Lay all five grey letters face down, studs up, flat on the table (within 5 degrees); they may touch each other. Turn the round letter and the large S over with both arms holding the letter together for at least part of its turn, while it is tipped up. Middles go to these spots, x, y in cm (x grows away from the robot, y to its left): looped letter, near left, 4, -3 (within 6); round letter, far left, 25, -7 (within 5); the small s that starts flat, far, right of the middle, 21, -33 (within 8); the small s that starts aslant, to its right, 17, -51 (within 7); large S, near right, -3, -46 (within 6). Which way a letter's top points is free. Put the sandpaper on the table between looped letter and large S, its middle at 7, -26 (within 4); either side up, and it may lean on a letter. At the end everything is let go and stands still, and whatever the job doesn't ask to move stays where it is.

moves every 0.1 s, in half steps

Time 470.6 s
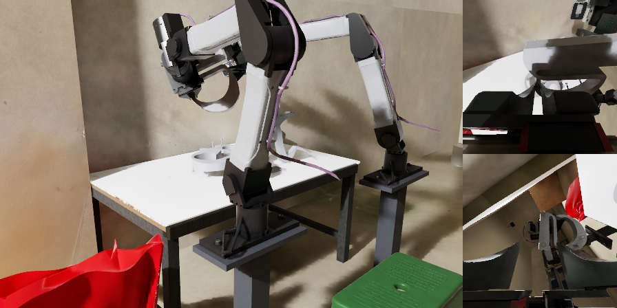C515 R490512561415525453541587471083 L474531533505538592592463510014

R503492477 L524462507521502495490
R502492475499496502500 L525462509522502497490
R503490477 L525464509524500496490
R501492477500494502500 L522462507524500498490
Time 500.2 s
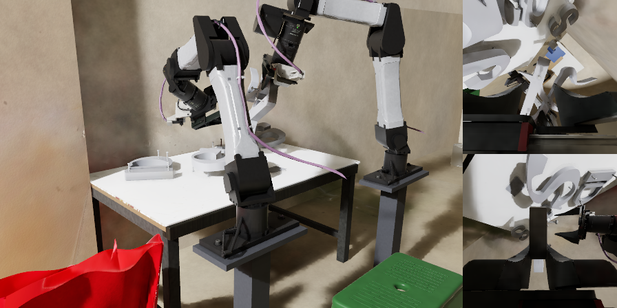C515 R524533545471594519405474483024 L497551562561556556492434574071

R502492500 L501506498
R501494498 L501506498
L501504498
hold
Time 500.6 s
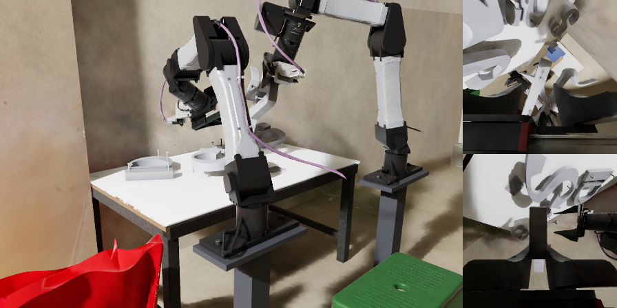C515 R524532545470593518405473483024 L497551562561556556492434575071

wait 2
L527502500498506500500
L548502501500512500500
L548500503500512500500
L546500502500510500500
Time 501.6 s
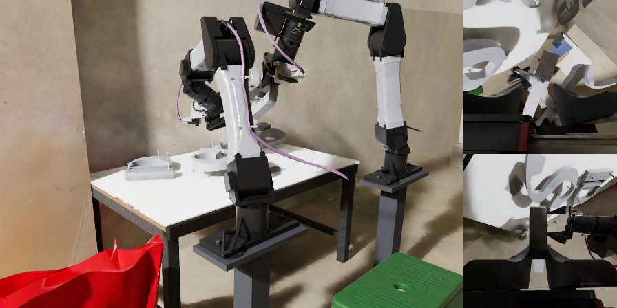C515 R524532545469593518405473482024 L509552562566556550499434575071

L516496500500504500500
L519496502
L521496501500504500500
L515496501
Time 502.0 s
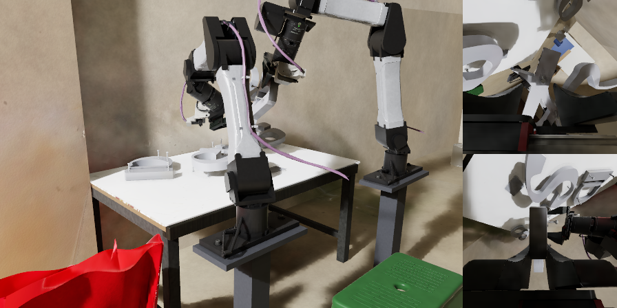C515 R524532545469593518405473482024 L512552562567556548501434575071

L513496501500504500500
L515496501
L513496501
L509494502
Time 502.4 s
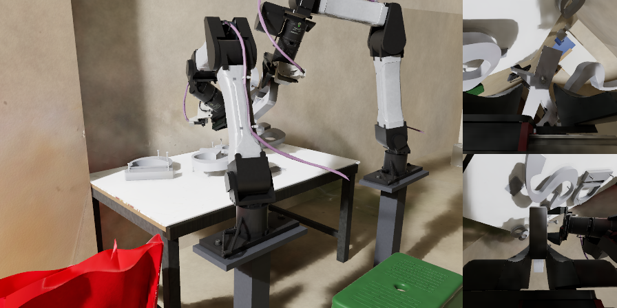C515 R524532545469593518405473482024 L514552562568556547502434575071

L504494501
L502494501
L502494501
L502494501500500500460
L502494501500500500460
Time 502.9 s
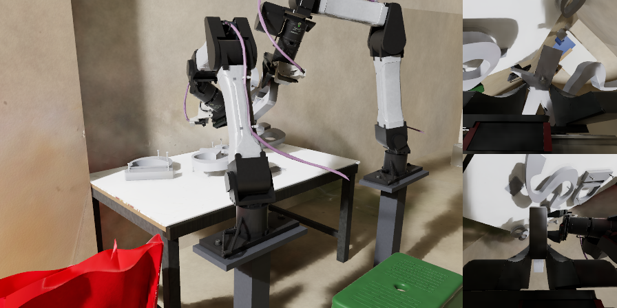C515 R524532545469593518405472483024 L514552562568556547502434575050

L500494502500500500460
L500494502500500500460
L500494502500500500460
L500494502500500500460
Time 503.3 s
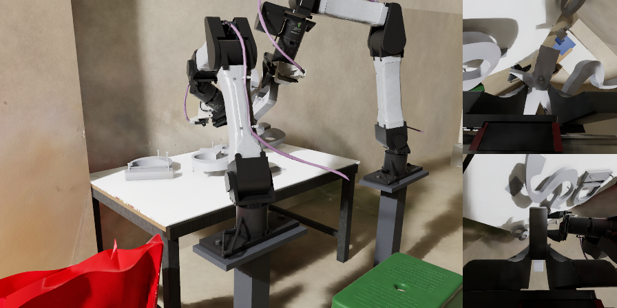C515 R524532545469593518405472483024 L514552562568556547503434575046

L500494502
L499494502
L499494502
L500494502
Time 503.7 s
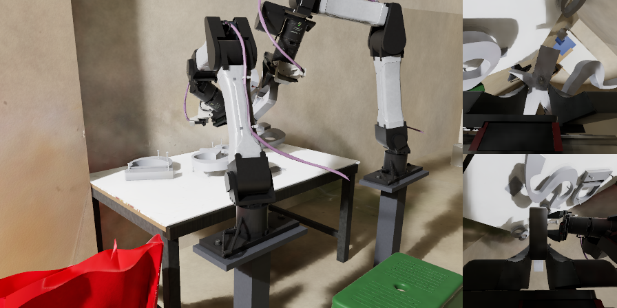C515 R524532545469593518406472483024 L514552562568556546503434575046

L500496502
L500496502
L500496502
hold
R500504500
hold
R500504500
R500504500
hold
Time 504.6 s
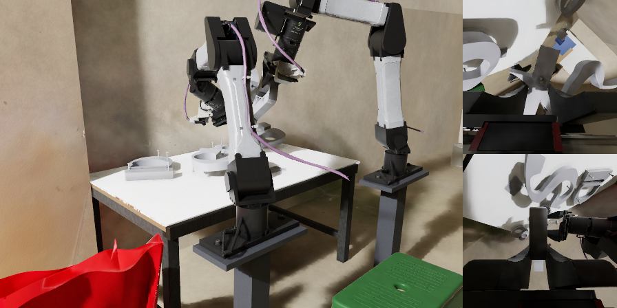C515 R524532545469593518406472483024 L514552562568556547503434575046

R500504500500500500533
R500504500500500500533
R502504500500500500525
R502504501
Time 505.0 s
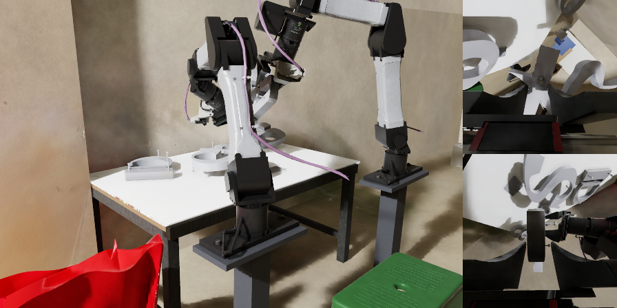C515 R524532545469593518406471483056 L515552563568556546502435576046

R502504501
R502504501
hold
R513474501498500509500
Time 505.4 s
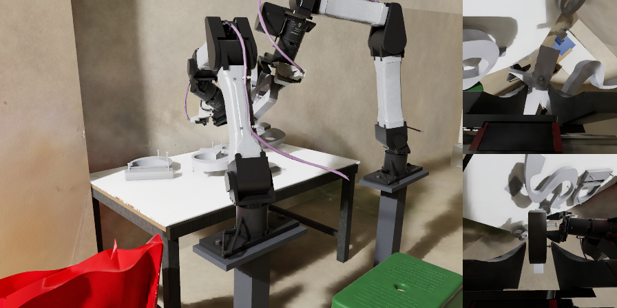C515 R524532545469593518406472483056 L515552563568556546502435576046

R523444503498500517500
R536422504496500526500
R543416506496500528500
R543420506496500528500
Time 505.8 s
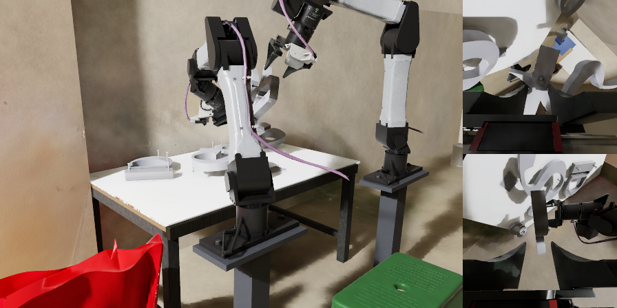C515 R530519546455588517411458484056 L515552563568556546503435576046

R528452504498500517500
R513486503495510514500 L478506478499494513490
R501514506491520512500 L457510457495488524490
R501522506490524509500 L453512448494486528490
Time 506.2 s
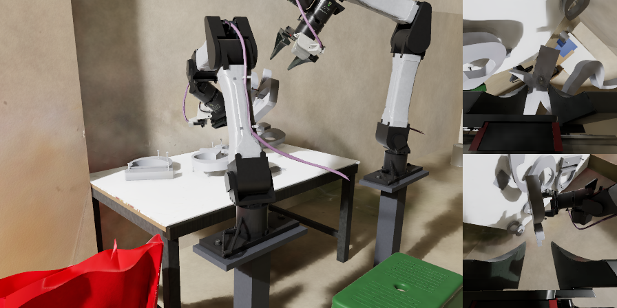C515 R532515546447583516415448488056 L512554560565560546504437577046

R507522513486528511500 L439502441498484533490
R508520517485532516500 L435496435499484537490
R510518518485532514500 L440500436496484536490
R512522524485534514500 L437504435497484538490
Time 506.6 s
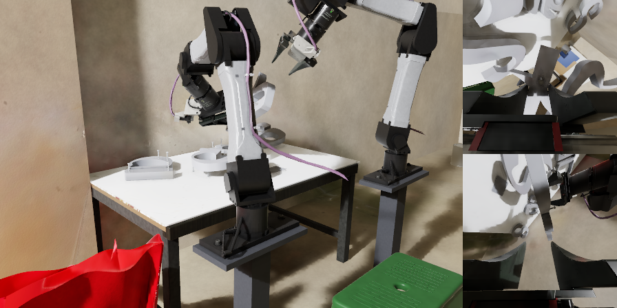C515 R533517548442579517419441501056 L504554551552570549508439578046

R507526531485536516500 L434510429495484538490
R510526535485534514500 L438512430494486534490
R512528540485536514500 L434510429494484536490
R510530543483536516500 L433512427492484537490
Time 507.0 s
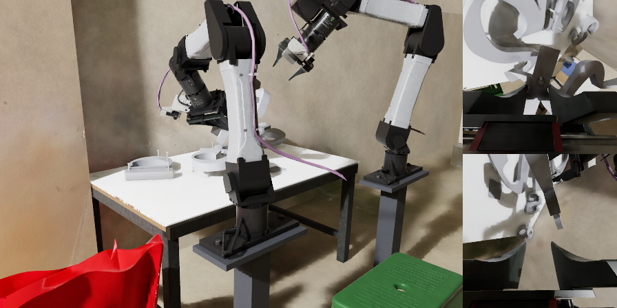C515 R534521553437575521427434517056 L495554542537578551512442580046

R509528539485532514500 L438510430491486533490
R510532543485534514500 L436510431492486535490
R510534549483536516500 L433514425492484537490
R511532545485532514500 L443514431491486533490
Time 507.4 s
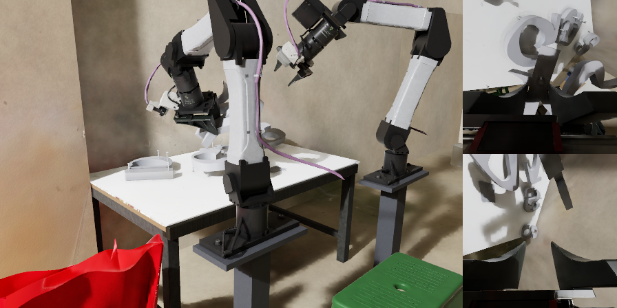C515 R535525560434570527437429532056 L486555533522583551514446583046

R510536549483532514500 L440512430491484533490
R509538555482534519500 L437514426490484535490
R508534543482528512500 L446514437491486531490
R509540547480530513500 L442512438491486533490
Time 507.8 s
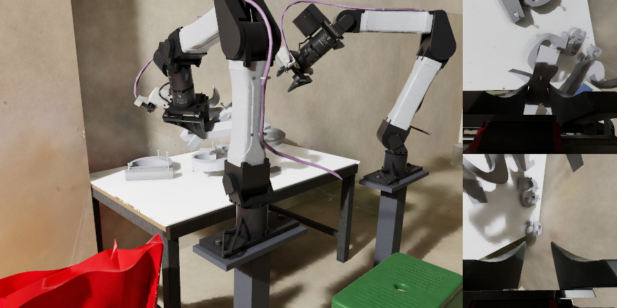C515 R537529569432565534451425545056 L479556524508587550516450585046

R503542555480532519500 L439514432490484535490
R508552570476538522500 L433516425491482539490
R511556571474538522500 L433514427489482542490
R509540545479526515500 L452512444491486531490
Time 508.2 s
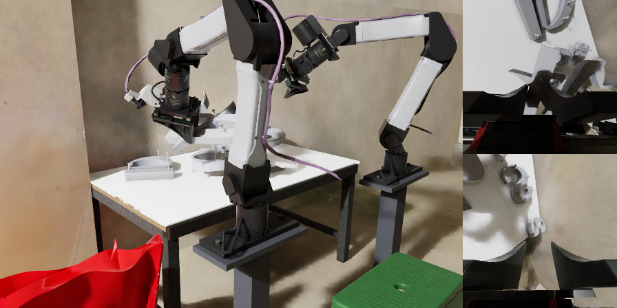C515 R538535581432560543470424558056 L471557516491587548518454587046

R506540544479526515500 L455514447488486529490
R500540553478528522500 L452516446488484529490
R505540546481524515500 L459514450490486525490
R505550548478524513500 L459512450490484527490
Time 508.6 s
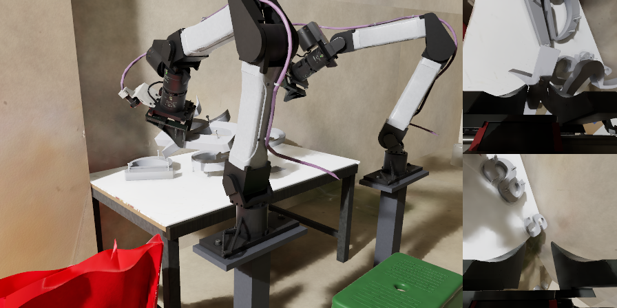C515 R539538590432555549487425565056 L466558511480587545519458589046

R499556556477528518500 L457514450490484529490
R501550547478524513500 L465512455491486525490
R503558549476526512500 L464512453490484527490
R500554560476530518500 L464514453490484529490
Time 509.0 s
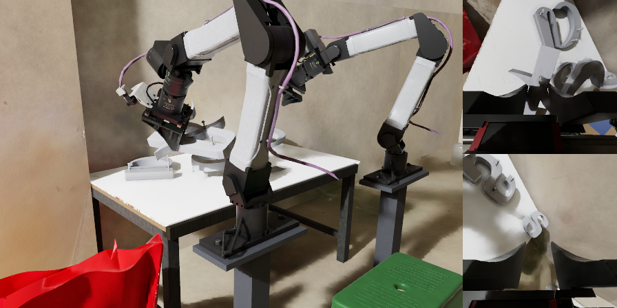C515 R540543599434551555503429570056 L462559507470585543520461590046

R501548547479524515500 L469512458491484523490
R505554548475526514500 L469512458491484523490
R501552555476528520500 L468514458491482525490
R502556569473536525500 L469516456490480527490
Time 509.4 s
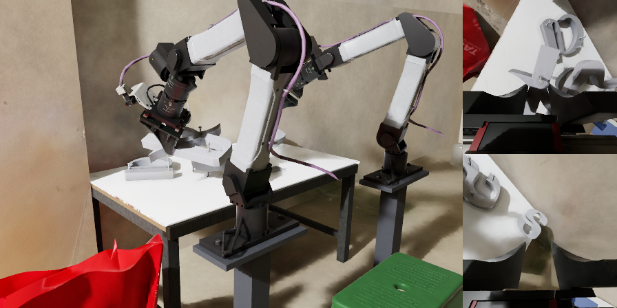C515 R541547609437548561522435573056 L460560504461582541520464591046

R504562569471538525500 L469516456488480529490
R505560565469540526500 L472514459488480529490
R505554563470540528500 L477514462488480528490
R503542563472540531500 L482514465490482525490
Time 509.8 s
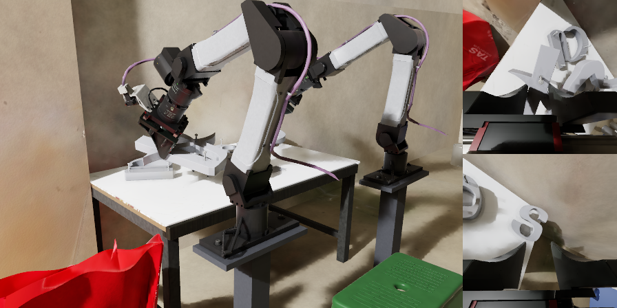C515 R543557620444549567543448574056 L457562501450578536518468593046

R497528566477542532500 L482514467490482525490
R494516563477544534500 L484520469488484519490
R496510561479546534500 L487526472487484513490
R499506556480546536500 L490528474486486510490
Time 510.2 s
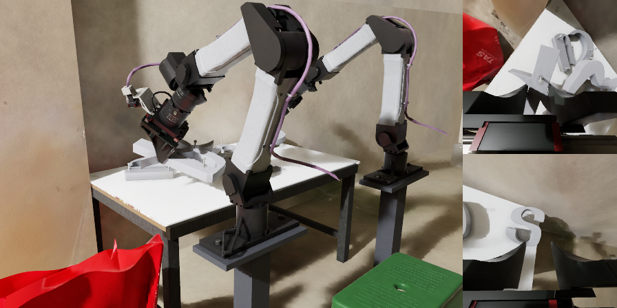C515 R544561627451550572563463568056 L456565500444576532518473595046

R498504554480548536500 L491532478485488508490
R498500546480548536500 L493538477485488506490
R499498539479548534500 L493538477486488503490
R501510529481540525500 L493532477489488505490
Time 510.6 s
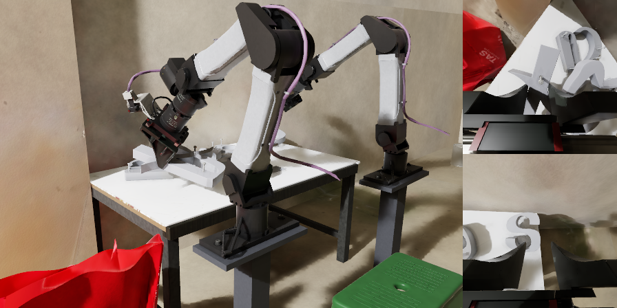C515 R544560632459550577580479556056 L456568500444577529517477596046

R500520525485530516500 L493524479491488504490
R501528520488520509500 L495520479491488506490
R500528518491514504500 L495518481491490506490
R500524516492512502500 L495520479491490504490
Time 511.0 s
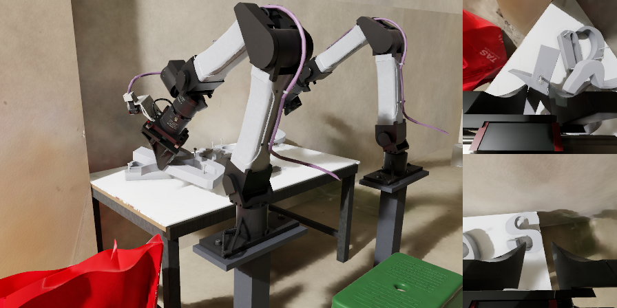C515 R544564632464552577585485551056 L456569500444578528516478596046

R500522518492512502500 L493520479491490504490
R500522518492512502500 L493518479491490506490
R498520517494510501500 L493518479491490506490
R498514517496510501500 L493516479493490506490
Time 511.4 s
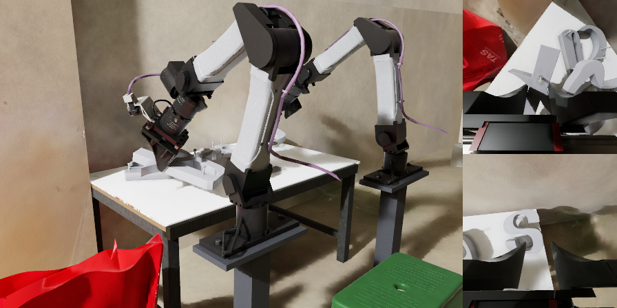C515 R544567632466555576586485549056 L456570499444578527516478596046

R498510517496508501500 L493516479493490506490
R498506517497506503500 L493514481493490506490
R498506517499506502500 L493514481493490506490
R497506515499506502500 L494510483493492504490
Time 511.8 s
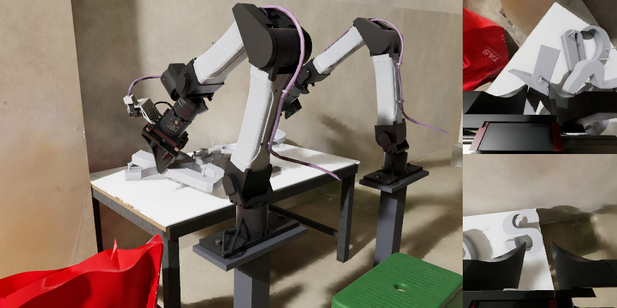C515 R544567633466555576586486548056 L456571498442578524514480597046

R497506515499506502500 L495506489495494503490
R499504515 L496502493
R500500510 L499502496
R499498506
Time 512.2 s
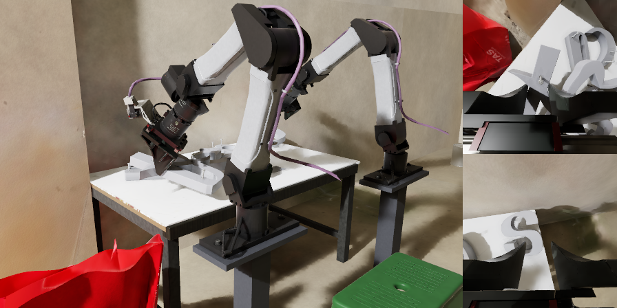C515 R544568634468555577588487546056 L455572497441577522512482598046

hold
hold
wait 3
R502522501495500495500 L503524497492500494490
R505544505489500490500 L507550494485500487490
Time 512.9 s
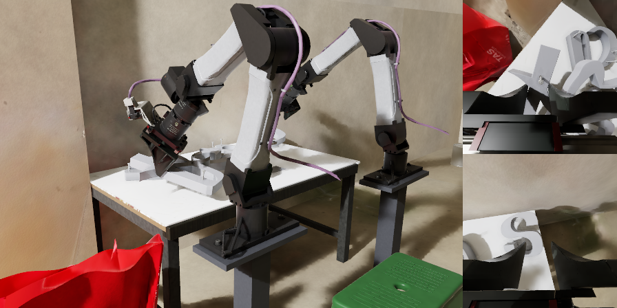C515 R544569635469556577588486546056 L455574497442579520512485598046

R507562503487500487500 L508560492482500486490
R508564498487500489500 L510556489482500486490
R505552495489500490500 L508542490487500489490
R503542493490500492500 L506536492489500490490
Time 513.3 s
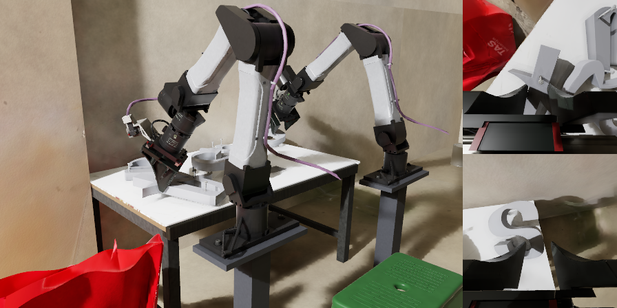C515 R545579635473563572587484546056 L457583495449585511511494599046

R503532495493500496500 L504526493492500494490
R503524495495500497500 L505522495492500494490
R501514498 L503512497
R501508498 L502506500
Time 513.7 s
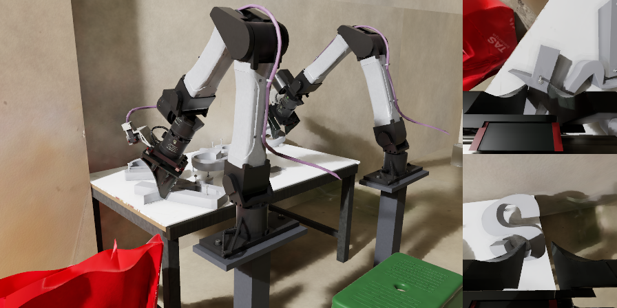C515 R546583635475566571587483547056 L457587494451587508511497599046

R501506498
R500504498
R500504498
R501504498
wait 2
R501504498500498500460 L498498500502500500526
R501504498500498500460 L498498500502500500526
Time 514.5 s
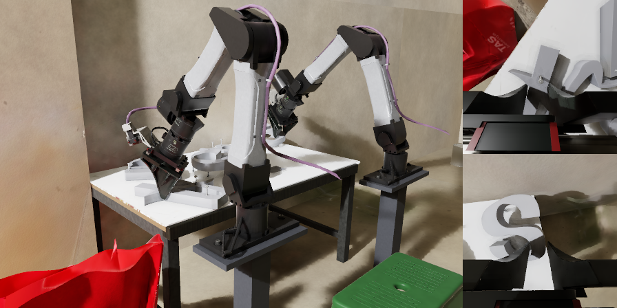C515 R545583635474565571587483547036 L457587494451587507511498599059

R501504496498498499461 L498498500502500500523
R503506495498498499469 L498498500
R501504496498498499469
R501504496498498499469
R501504496 L501498504
R500476498503500503490 L496472509510502506500
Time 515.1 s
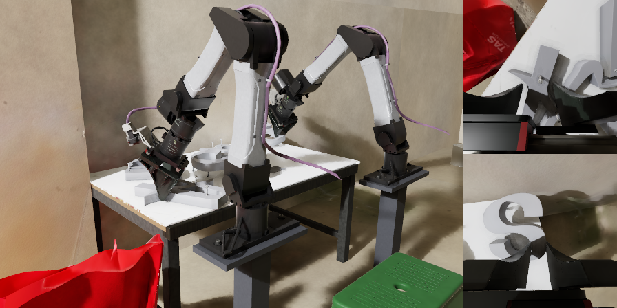C515 R545583635474565571587483547032 L457587494452587508511497599071

R496446501508500508490 L491448514518502514500
R499436496503500520490 L491420523526502516500
R499426494497500531490 L495410524530502515500
R500434498499502529490 L500438516523502509500
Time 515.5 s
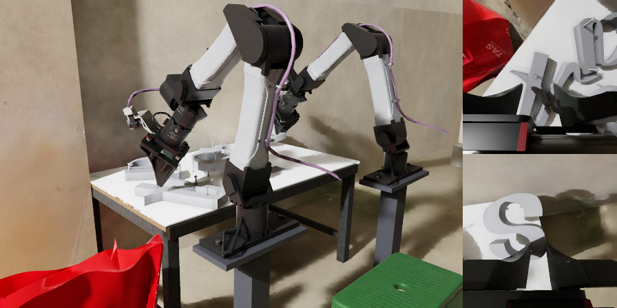C515 R546579634470565570588490547032 L457577497445582519512486598071

R496444493492502535490 L511440528525506502500
R495456481483500539490 L524438542528510495500
R496462482485500532490 L519446537524508496500
R492454483486502536490 L526442549529512493500
